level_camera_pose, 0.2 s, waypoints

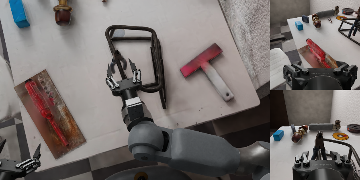R -50 1006 340, -25 40 88, 96 0 27, 64. L -329 993 95, 10 60 79, 99 -1 -13, 102. Camera 1151, 0 97 24, 100 0 0
R487751335475540588596500527064 L418748274510560579599499487102

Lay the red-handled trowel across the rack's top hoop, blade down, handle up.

R490738327476541588596499527065
